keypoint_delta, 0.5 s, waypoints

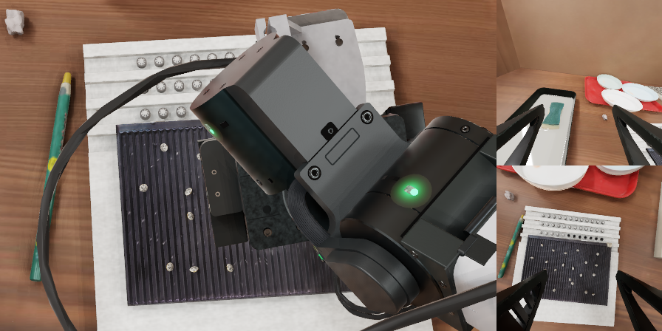R 83 626 222, -5 87 48, 98 -5 20, 95. L -254 552 242, -3 9 100, 99 -11 4, 95. Camera 730, 7 94 33, 100 -7 0

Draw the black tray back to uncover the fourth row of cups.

R477495512494504482495515480
